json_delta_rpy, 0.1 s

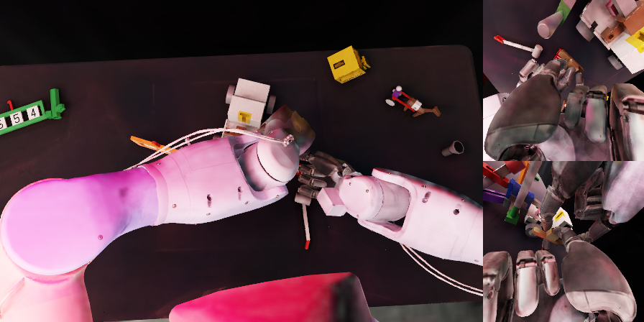R 426 -94 80, 47 88 -8, 8 5 100, 22, tips -50 -73 198, -47 -104 198, -28 -75 101, -8 -76 93, 11 -84 84. L 429 -91 97, 4 11 -99, 88 -48 -2, 33, tips -49 74 196, -47 116 195, -28 79 97, -7 80 91, 12 87 82. Camera 240 24 946, 20 -2 -98, -11 -99 0

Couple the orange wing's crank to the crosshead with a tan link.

{"right": {"grip": 0.00}, "left": {"position": {"x": 0.2, "y": 0.4, "z": -1.9}, "rotation": {"roll": 0.0, "pitch": 0.1, "yaw": 0.1}, "grip": 0.36}}
